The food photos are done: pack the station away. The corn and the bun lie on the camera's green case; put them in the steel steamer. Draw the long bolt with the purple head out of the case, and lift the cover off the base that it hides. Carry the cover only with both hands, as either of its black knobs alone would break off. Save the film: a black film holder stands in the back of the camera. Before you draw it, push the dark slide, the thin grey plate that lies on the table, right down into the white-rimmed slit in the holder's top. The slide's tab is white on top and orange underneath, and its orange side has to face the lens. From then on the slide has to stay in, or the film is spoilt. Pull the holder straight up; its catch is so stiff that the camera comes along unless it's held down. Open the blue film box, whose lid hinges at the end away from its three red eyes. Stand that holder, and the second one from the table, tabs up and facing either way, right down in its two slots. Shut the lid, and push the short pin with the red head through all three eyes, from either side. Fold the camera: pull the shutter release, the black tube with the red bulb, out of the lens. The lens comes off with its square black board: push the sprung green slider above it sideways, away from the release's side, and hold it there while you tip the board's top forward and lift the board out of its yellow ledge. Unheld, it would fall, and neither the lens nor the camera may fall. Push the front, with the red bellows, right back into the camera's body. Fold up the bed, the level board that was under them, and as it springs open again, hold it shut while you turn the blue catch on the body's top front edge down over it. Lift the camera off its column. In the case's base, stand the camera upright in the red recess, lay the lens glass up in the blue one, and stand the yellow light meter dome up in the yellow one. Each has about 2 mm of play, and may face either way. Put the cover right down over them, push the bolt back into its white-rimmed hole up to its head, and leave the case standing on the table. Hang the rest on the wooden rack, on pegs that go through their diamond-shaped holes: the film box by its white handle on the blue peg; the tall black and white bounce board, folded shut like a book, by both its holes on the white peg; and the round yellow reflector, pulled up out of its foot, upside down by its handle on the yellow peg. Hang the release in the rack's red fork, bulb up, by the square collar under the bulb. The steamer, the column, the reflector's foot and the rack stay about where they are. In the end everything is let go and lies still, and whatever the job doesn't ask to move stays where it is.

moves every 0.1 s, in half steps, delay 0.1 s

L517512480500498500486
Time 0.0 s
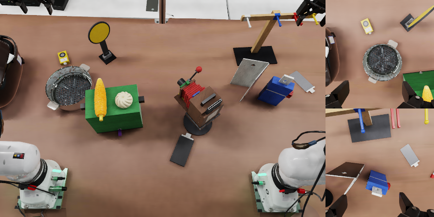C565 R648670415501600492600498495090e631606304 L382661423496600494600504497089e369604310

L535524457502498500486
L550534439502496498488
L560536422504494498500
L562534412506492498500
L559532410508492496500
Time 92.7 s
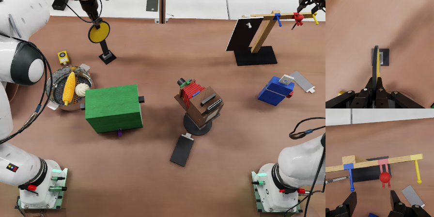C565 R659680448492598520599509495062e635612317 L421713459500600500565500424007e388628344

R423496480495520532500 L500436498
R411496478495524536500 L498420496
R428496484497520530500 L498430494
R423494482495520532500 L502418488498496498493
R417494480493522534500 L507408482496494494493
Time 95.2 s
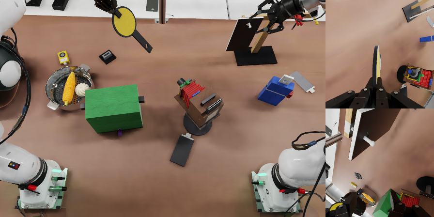C565 R597681428432573510542550424062e631606305 L457677438559580487571441460007e381616333

R420478484479518533500 L556442422481474469493
R434478490483516528500 L546450429483478472493
R430480488481516529500 L548448423481478473493
R422478486477518533500 L556444420479474469493
R436478492483514528500 L546450431483478474493
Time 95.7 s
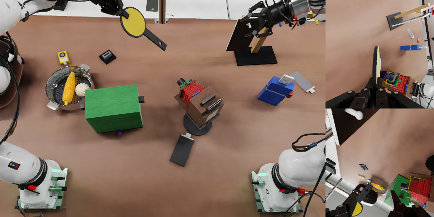C565 R584681424423564507528543414062e630606304 L467671431573567489563427474007e379611325

R432478488479514529500 L548448425483478474493
R424476488475516531500 L554444420481476471493
R436474492481514527500 L544450429483480474493
R430476490479514529500 L550450423481478475493
R426474490475514531500 L556446418479476471493
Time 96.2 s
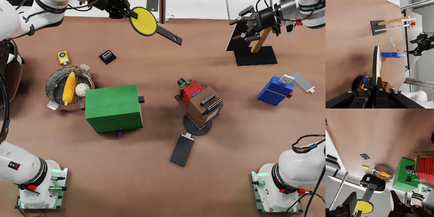C565 R572681419415553504516531406062e629606304 L477665424585553493552415487007e378608318

R440476494481512527500 L544450429483480476493
R432476492477512529500 L526464439488486486493
R424474492471514533500 L507470452492492492493
R440476498479512527500 L499472464494496494493
R436482500479510525500 L499474468494496494493
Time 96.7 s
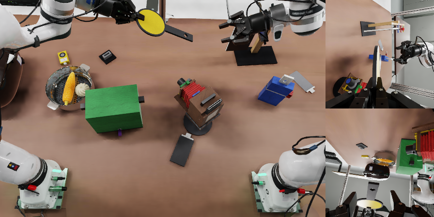C565 R559680415409541501506516402062e627606304 L483662418590544498543410496007e377605312

R434482504481510525500 L501474470494496496493
R430482506481510525500 L499474470494496496493
R442486512485508520500 L499476472
R451490519490508516500 L499482478
R459492527494508514500 L502490486
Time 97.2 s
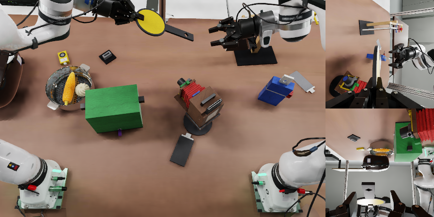C565 R548679410405533498503504400062e626606304 L483659415591542498542409499007e376605310

R463494531496508512500 L502500496
R467494531498508510500 L502504502
R469494533498508510500 L502504506
R471494533500508508500 L502502508
R473494533500508508500 L504500508
